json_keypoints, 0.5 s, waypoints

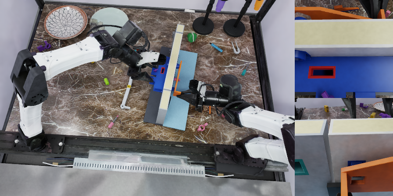R 197 -147 134, 17 95 -26, 98 -17 0, 5. L 268 -32 165, -10 -70 -71, -99 15 0, 59. Camera -156 -26 926, 39 1 -92, 6 -100 2
{"right": {"points": [176.8, -260.6, 166.2, 184.8, -144.5, 134.4, 209.2, -148.8, 134.5]}, "left": {"points": [279.9, 51.3, 250.0, 228.5, -26.4, 164.6, 306.8, -38.0, 164.7]}}

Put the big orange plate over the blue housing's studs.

{"right": {"points": [179.2, -254.2, 166.7, 188.4, -138.4, 135.0, 208.2, -141.7, 135.0]}, "left": {"points": [279.7, 51.4, 250.2, 234.2, -27.1, 164.8, 300.7, -37.0, 164.9]}}
